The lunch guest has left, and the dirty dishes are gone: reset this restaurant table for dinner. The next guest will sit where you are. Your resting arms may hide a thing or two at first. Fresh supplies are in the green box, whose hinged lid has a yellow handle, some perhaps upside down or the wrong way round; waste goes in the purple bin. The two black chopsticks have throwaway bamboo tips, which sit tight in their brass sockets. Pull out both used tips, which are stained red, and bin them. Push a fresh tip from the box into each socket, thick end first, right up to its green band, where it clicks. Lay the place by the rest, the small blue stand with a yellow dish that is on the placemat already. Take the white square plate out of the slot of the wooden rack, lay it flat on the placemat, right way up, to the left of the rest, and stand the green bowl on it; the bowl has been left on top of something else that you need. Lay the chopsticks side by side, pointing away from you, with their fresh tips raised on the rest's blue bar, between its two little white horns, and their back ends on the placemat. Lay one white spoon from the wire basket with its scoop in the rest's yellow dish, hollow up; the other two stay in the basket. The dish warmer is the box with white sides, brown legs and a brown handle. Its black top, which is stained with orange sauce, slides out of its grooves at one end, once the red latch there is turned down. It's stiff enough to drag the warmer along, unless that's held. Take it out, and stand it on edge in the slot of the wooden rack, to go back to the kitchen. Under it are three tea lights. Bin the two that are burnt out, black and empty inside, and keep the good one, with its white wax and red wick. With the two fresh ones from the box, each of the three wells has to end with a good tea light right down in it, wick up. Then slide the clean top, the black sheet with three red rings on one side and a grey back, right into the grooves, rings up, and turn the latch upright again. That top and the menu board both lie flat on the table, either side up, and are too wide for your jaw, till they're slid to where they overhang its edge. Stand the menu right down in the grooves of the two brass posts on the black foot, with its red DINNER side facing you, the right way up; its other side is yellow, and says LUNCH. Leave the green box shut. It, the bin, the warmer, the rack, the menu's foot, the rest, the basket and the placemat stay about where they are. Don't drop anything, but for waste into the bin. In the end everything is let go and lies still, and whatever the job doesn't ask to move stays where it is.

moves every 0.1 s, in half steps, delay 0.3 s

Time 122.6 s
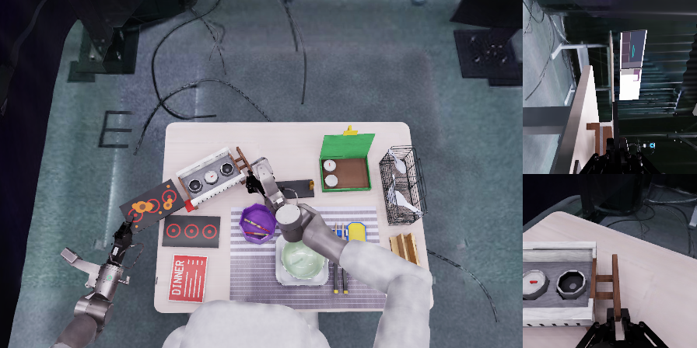C569 R491805366458552574587500549009e576735273 L407799329525501597501400501006e384733214

hold
hold
hold
hold
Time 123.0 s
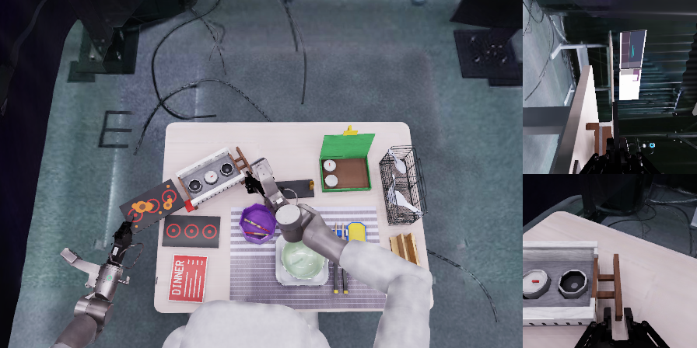C569 R491804365458552574587500550015e580733272 L407799329525501597501400501006e383731214

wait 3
R510488484 L500478500
R520476467 L502458500502502502494
R527442448496482503500 L538436501512518516494
R529414433491462505500 L577428501521532531494
R537384444493450507513 L599426502527540537494e482480513
R536376451495442509513e593418475 L604428504532542538494e486488518
R536374455497442510519e573426474 L600426506537540537494
